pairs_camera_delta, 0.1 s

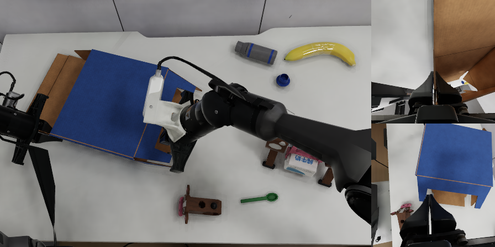R -41 34 743, -47 29 83, 13 -91 39, 0. L -311 32 856, 57 30 76, 29 -95 15, 2. Camera 851, -5 -40 -92

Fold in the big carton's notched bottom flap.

R: position x=+0 y=+0 z=+0 rotation rx=+0.0 ry=+0.0 rz=+0.1 | L: position x=+4 y=-1 z=+0 rotation rx=-8.4 ry=-2.1 rz=+0.9 grip=-2
